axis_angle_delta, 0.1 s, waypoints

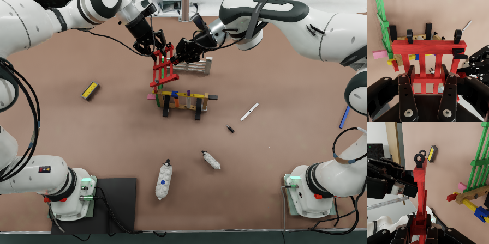R 445 59 320, -27 84 -48, 2 -49 -87, 22. L 480 123 303, -34 -48 -81, 1 -86 51, 47. Camera -85 30 1055, 34 0 -94, -1 -100 0

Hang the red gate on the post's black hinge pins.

right position: 0.0 -2.0 1.0; rotation: -0.23 0.61 -0.75 0.6; gripper: 0.1
left position: 0.7 1.8 3.7; rotation: 0.86 -0.13 -0.49 0.6; gripper: 4.7
